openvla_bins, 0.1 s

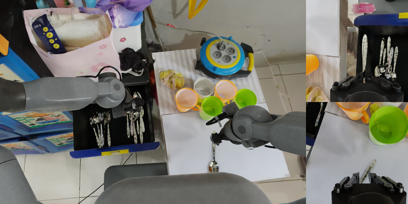R 235 140 917, -9 28 96, 89 -41 21, 24. L -56 31 1008, 30 24 92, -94 26 24, 7. Camera 976, 0 -36 -93

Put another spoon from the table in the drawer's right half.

130 130 128 123 140 157 68 128 128 128 128 128 128 0
